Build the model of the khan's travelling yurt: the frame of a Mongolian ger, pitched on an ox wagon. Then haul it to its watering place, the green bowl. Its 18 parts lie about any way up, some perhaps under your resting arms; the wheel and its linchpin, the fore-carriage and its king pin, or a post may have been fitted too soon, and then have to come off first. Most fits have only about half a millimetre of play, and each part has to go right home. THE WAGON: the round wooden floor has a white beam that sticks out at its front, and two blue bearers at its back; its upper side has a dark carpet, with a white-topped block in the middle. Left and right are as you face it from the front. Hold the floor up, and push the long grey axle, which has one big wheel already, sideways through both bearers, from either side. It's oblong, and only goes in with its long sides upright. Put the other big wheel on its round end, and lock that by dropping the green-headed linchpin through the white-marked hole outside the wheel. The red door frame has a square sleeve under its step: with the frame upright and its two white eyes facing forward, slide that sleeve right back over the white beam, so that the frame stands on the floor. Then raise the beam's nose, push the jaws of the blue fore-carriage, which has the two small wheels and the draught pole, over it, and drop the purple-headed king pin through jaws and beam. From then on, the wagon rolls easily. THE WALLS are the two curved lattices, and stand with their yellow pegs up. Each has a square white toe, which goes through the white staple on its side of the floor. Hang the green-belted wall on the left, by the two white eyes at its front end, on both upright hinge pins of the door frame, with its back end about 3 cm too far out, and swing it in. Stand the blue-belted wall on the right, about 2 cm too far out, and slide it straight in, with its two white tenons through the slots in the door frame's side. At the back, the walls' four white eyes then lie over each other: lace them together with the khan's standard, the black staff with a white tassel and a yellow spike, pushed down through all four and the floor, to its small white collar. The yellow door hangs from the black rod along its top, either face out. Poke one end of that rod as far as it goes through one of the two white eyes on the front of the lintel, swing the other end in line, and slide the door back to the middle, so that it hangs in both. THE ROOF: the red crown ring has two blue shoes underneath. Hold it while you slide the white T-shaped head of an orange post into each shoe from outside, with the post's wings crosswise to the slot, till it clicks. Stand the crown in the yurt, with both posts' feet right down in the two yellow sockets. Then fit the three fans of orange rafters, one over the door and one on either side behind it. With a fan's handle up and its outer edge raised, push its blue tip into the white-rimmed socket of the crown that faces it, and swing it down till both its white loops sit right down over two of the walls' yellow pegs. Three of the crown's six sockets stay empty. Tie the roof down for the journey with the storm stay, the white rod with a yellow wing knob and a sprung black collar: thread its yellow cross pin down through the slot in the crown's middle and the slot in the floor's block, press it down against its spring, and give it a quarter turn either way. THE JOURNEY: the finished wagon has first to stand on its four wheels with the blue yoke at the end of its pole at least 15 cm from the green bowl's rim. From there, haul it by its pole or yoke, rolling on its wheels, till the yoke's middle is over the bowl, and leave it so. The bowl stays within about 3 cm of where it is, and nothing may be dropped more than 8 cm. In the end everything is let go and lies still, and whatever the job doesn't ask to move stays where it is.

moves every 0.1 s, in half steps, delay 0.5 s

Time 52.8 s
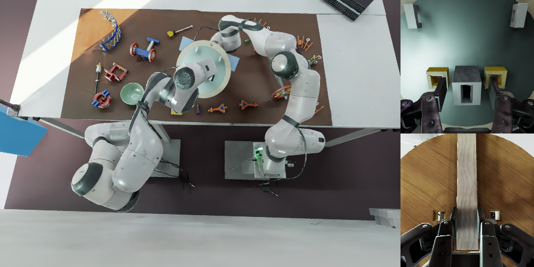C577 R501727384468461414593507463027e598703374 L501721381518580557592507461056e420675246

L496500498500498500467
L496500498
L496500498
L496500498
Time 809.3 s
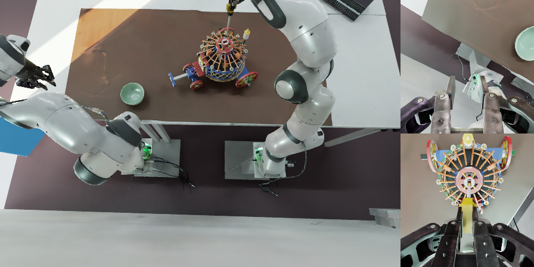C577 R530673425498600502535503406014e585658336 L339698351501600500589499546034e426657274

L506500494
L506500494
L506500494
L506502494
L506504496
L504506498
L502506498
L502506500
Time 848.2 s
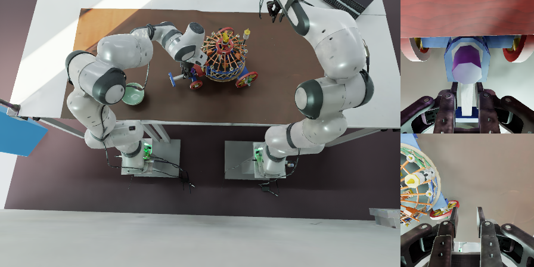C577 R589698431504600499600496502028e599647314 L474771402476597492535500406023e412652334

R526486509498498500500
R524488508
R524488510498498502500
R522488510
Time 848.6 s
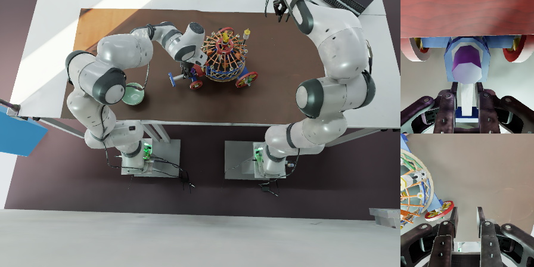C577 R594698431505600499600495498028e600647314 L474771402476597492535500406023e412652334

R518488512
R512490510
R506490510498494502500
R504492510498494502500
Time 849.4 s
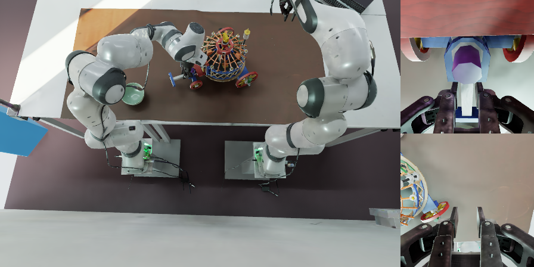C577 R600697431505600499600495495028e601647314 L474771402476597492535500406023e412652334

R498502512
R496504508
R496504506
R496502502
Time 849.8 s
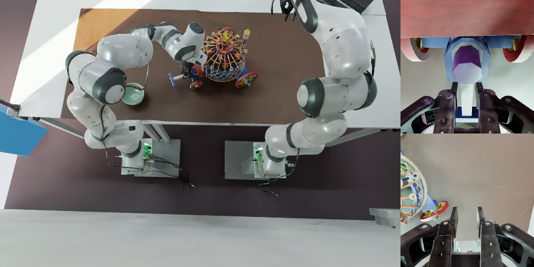C577 R600695431505600499600495497028e601647315 L474771402476597492535500406023e412652334

R496500500
R496498498
R498498496
R498498496
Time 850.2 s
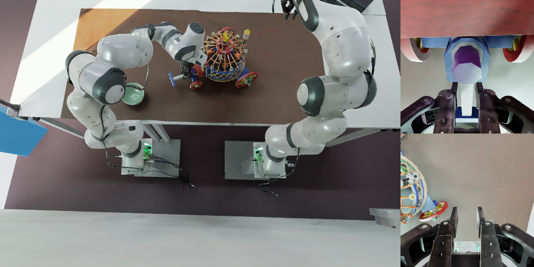C577 R600696432505600498600495498028e601648316 L474771402476597492535500406023e412652334

R500500496
R500500496
hold
R500500496
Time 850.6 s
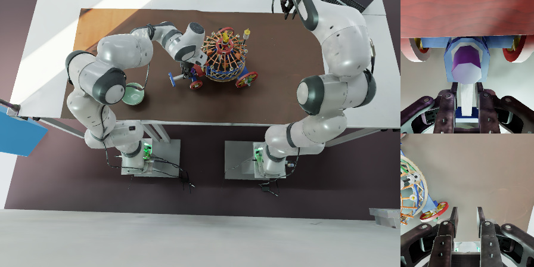C577 R600696432505600498600495498028e601648316 L474771402476597492535500406023e412652334

R498500496
R498500496 L500498500500498500476
R498500496 L500500500500498500476
R498500496 L500498500500500500478
R498500496 L500498500500500500484
R498500496 L500498500500500500484
L500498500500500500484
hold
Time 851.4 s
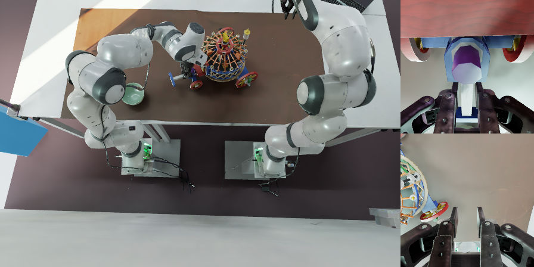C577 R600696432505600498600495498028e601648316 L474771402476597492535501406016e412652334

hold
R500502498
R500504498
hold
hold
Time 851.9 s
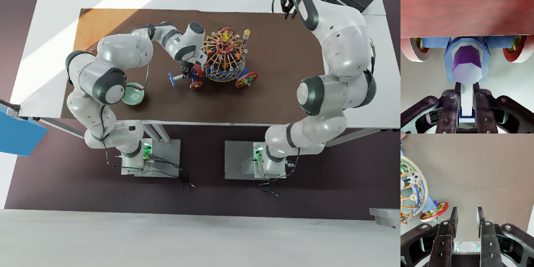C577 R600696432505600499600495498028e601648316 L474771402476597492535501406016e412652334

hold
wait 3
L490498498
L480500496500504500490
L468498491
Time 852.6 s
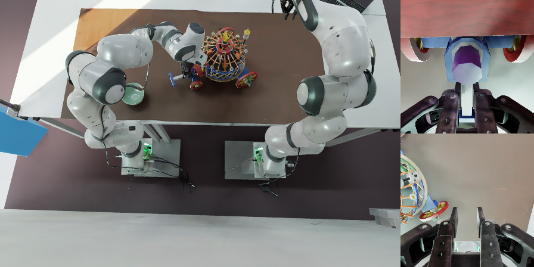C577 R600696432505600498600495498028e601648316 L474771402476597492535501406016e412652333

L454498487
L438498483
L426498479
L414498474
L409498472
L405498470
L405498470
L407496472
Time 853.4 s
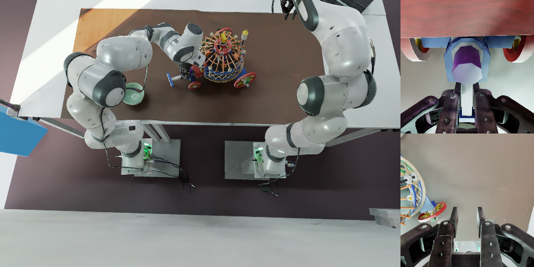C577 R600696432505600498600495498028e601648316 L470771401476597492534501406016e412651328

L407496472
L409496472
L410496474
L412496474
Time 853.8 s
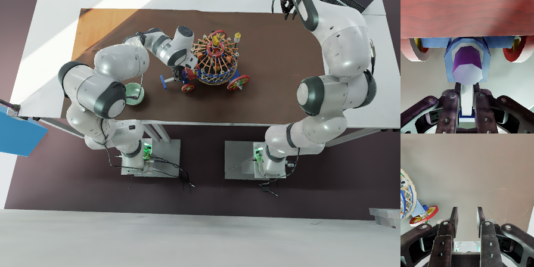C577 R600696432505600499600495498028e601648316 L457771396475596491534500406016e413648316

L415496472
L415496472
L417498470
L419498470
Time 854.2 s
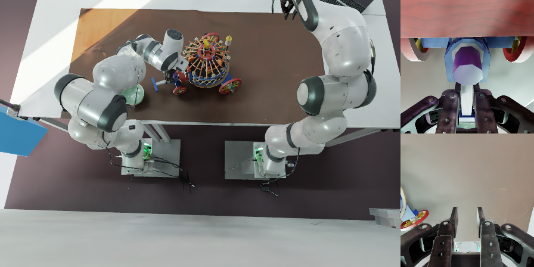C577 R600696432505600499600495498028e601648316 L447770393475596491534500406016e414648306

L425498470
L446498479
L454498481502504496490
L462500483502504496490
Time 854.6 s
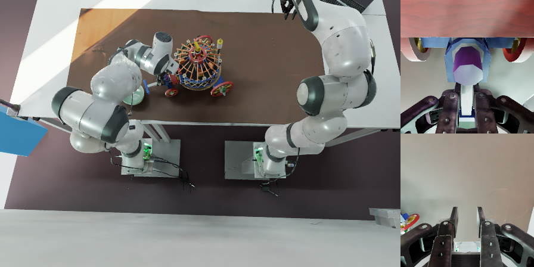C577 R600696432505600499600495498028e601648316 L433770389474596491534500406016e415648296

L466500485502504496490
L468500485502504496490
L472500487502504496490
L474500487502504496490
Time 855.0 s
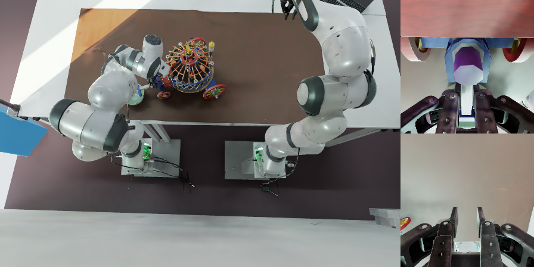C577 R600696432505600499600495498028e601648316 L425770387474596491535500406016e415649290

L480500490502504496490
L480500490502504496490
L480500490502504496490
L480500490
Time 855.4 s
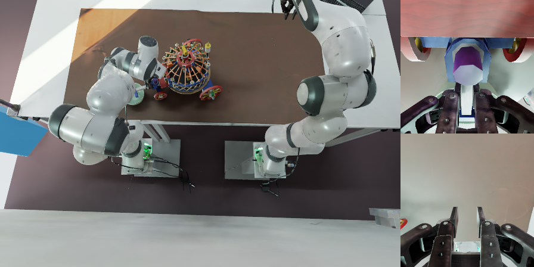C577 R600696432505600499600495498028e601648316 L421770385474596491534500406016e415650287

L484500492
L490500494
L494502494
L498502496
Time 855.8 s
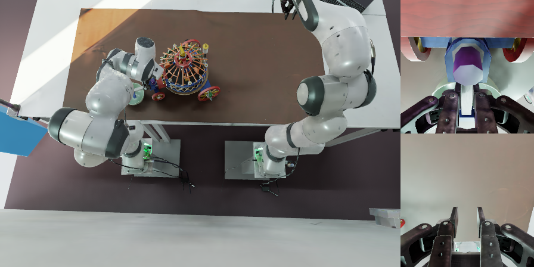C577 R600696432505600499600495498028e601648316 L418769384474596491534500406016e415650285

L498502496
L498502496
L498500496
L498500494
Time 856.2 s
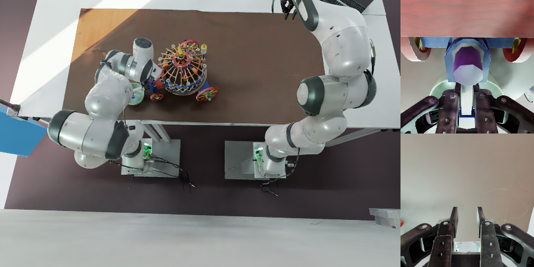C577 R600696432505600499600495498028e601648316 L416769384474596491535500406016e415650284

L498500494
L498500494
L498500496
hold
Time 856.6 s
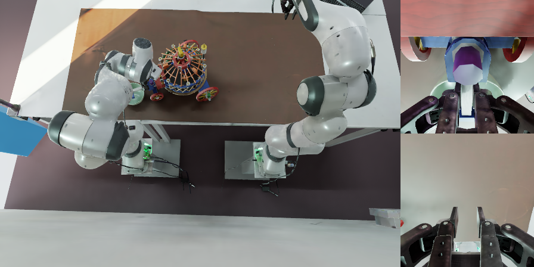C577 R600696432505600499600495498028e601648316 L417770384475597492533501406016e415651283

hold
hold
L500500498498500500514
hold
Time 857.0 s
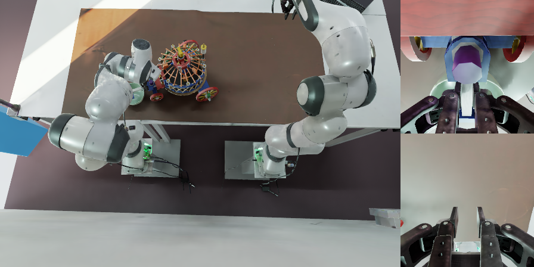C577 R600696432505600499600495498028e601648316 L416769383476597493533501406016e415651282

L500500498498500500525
L500500498498500500517
L500498500498498500511
hold
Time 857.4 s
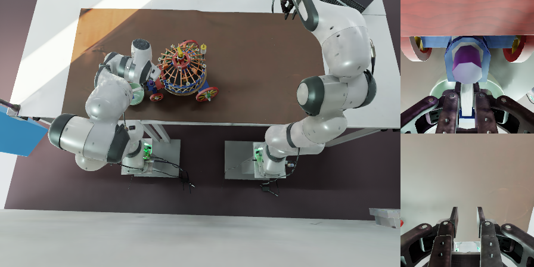C577 R600696432505600499600495498028e601648316 L416769383476597493533501405016e415651282

L508476504
L514454508
L520424512
L526402515
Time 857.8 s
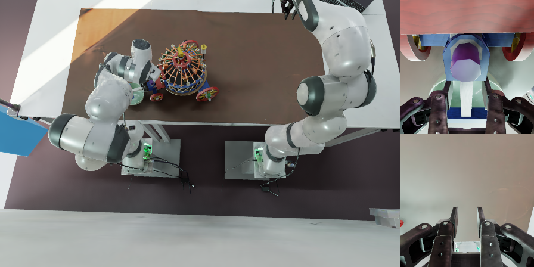C577 R600696432505600499600495498028e601648316 L416770383476597492532501405041e415651282

L530388517
L534380517
L528412513
L520448508
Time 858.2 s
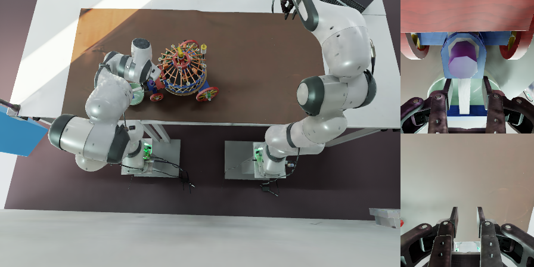C577 R600696432505600499600495498028e601648316 L417764383476597491533500406041e416652280

L512480506
L506496502
L506498502
L506498504
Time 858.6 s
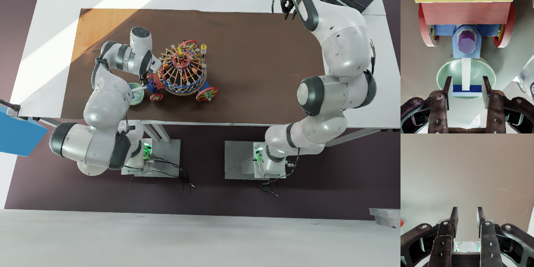C577 R600696432505600499600495498028e601648316 L421749385475597492533501406041e416653276

L506498504
L506500504
L504500504
L504500504
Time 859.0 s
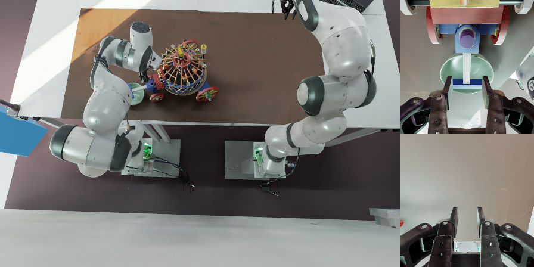C577 R600696432505600499600495498028e601648316 L421748385475597492533501406041e416654275

L502500504
L502502504
hold
hold
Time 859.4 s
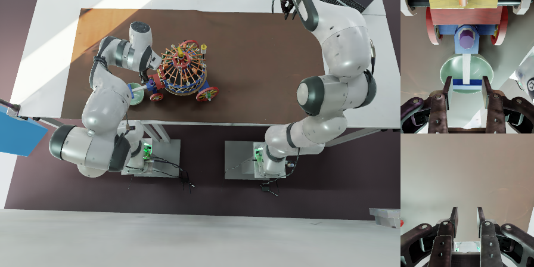C577 R600696432505600499600495498028e601648316 L421748385476597492533501406041e415654275

hold
hold
hold
hold
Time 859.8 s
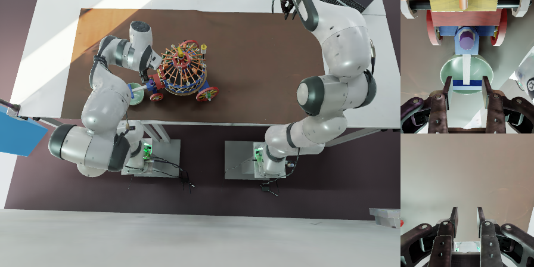C577 R600696432505600499600495498028e601648316 L422748385476597492533500405041e415653276

hold
L472464489504484502500
L446430477506470500500
L423400468510458500500
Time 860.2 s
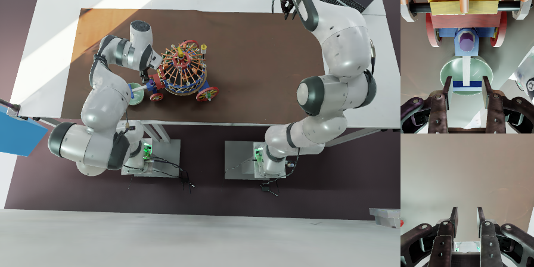C577 R600696432505600499600495498028e601648316 L422748385477597491533499405041e415653276

L409384464512452500500
L403384460514450502500
L405390458514448502500
L407402456514448502500
L409408458514448502500
L411416458512448502500
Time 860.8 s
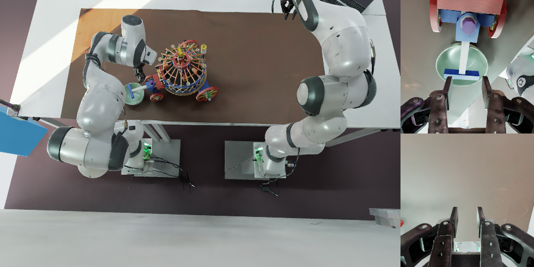C577 R600696432505600499600495498028e601648316 L415738382481597488548499413041e415655273

L411422458512448502500
L413428458510448502500
L413432458510448502500
L417438458510450502500
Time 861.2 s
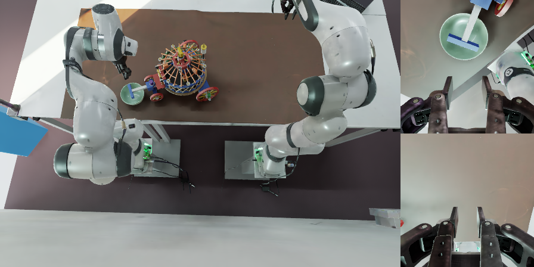C577 R600696432505600499600495498028e601648316 L401722377485598488570502428041e418659266

L419444458510450502500
L443460469508464504500
L443464467508464504500
L439466465508460504500
